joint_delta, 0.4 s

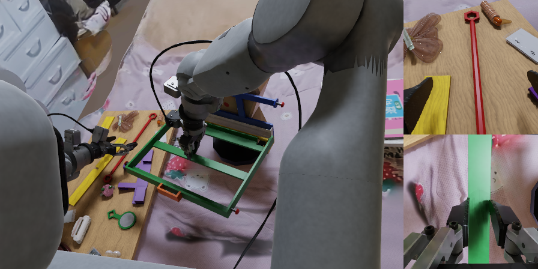R joints -122 -85 70 83 113 -36 -23, 490 84 184, 1 26 -96, 93 -34 -9, 24. L joints 37 -24 15 -87 -67 16 2, 614 381 87, 76 -22 -61, -27 -96 1, 95. Camera 1 -193 860, 61 29 -74, 19 -96 -22

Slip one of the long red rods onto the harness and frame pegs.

R499491485483499509480476 L500500500500500500500501
